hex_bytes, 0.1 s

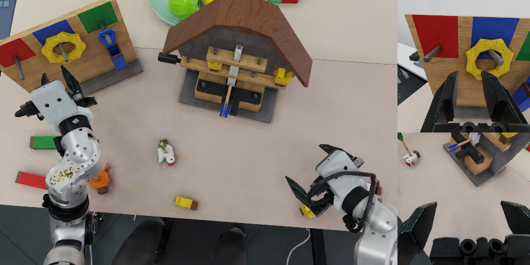R 196 677 106, -50 60 63, 74 -8 66, 82. L -254 626 258, -43 14 89, 90 -3 44, 29. Camera 820, 0 97 24, 100 0 0

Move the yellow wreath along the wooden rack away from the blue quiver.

8008008008008008000007FF7FD860800800800A3A
